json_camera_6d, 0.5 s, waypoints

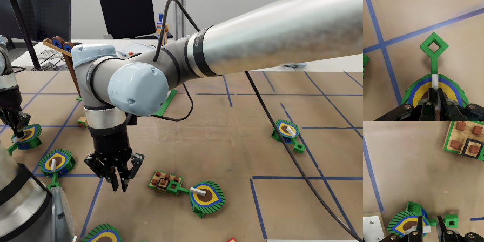R -150 157 499, 2 90 43, 100 2 -8, 21. L -567 43 713, -7 88 46, -94 -21 26, 7. Camera 587, -1 -75 -67
{"right": {"position": [-0.150, 0.157, 0.499], "rotation": [0.083, -0.433, 0.898, 0.996, 0.015, -0.085], "gripper": 0.021}, "left": {"position": [-0.567, 0.043, 0.713], "rotation": [-0.326, 0.419, -0.847, -0.942, -0.215, 0.257], "gripper": 0.007}}

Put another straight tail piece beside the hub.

{"right": {"position": [-0.197, 0.134, 0.459], "rotation": [0.354, -0.343, 0.870, 0.918, 0.305, -0.254], "gripper": 0.021}, "left": {"position": [-0.567, 0.043, 0.713], "rotation": [-0.326, 0.420, -0.847, -0.942, -0.215, 0.256], "gripper": 0.000}}
